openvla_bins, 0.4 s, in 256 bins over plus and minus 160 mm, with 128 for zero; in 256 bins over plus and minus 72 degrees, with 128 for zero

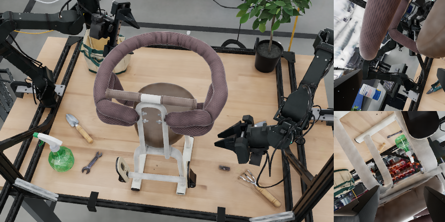R 153 82 981, -91 11 39, -32 40 -86, 46. L -103 -219 1043, 78 49 -38, -26 82 51, 80. Camera 1055, -3 -60 -80

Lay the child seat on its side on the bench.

84 139 64 172 124 135 146 154 111 103 152 158 129 255
